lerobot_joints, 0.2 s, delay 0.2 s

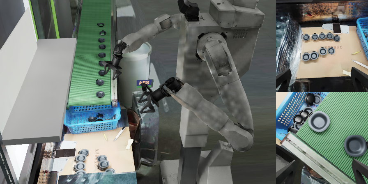R joints -43 -69 62 108 -63 -53 0, 567 -302 346, 41 18 -90, 61 -78 12, 84. L joints -24 34 -1 -151 70 54 -59, 383 241 474, 79 1 -61, 1 -100 -1, 89. Torso joints -106. Base. Head -6 61. Camera 476 1480 1418, -5 -82 -56, -100 6 0
{"right_j1.pos": -42.7, "right_j2.pos": -68.8, "right_j3.pos": 62.1, "right_j4.pos": 108.0, "right_j5.pos": -62.6, "right_j6.pos": -53.3, "right_j7.pos": -0.3, "right_grip.pos": 94, "left_j1.pos": -23.9, "left_j2.pos": 34.2, "left_j3.pos": -1.1, "left_j4.pos": -150.9, "left_j5.pos": 70.4, "left_j6.pos": 54.3, "left_j7.pos": -59.5, "left_grip.pos": 99, "t1.pos": -105.8, "forward.pos": 0.0, "left.pos": 0.0, "turn_left.pos": 0.0, "pan.pos": -5.7, "tilt.pos": 60.6}

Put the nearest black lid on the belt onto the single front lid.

{"right_j1.pos": -42.8, "right_j2.pos": -68.8, "right_j3.pos": 62.1, "right_j4.pos": 108.0, "right_j5.pos": -62.6, "right_j6.pos": -53.3, "right_j7.pos": -0.3, "right_grip.pos": 93, "left_j1.pos": -23.9, "left_j2.pos": 34.2, "left_j3.pos": -1.1, "left_j4.pos": -150.9, "left_j5.pos": 70.4, "left_j6.pos": 54.3, "left_j7.pos": -59.5, "left_grip.pos": 99, "t1.pos": -105.8, "forward.pos": 18.9, "left.pos": 7.4, "turn_left.pos": 0.0, "pan.pos": -5.7, "tilt.pos": 60.6}
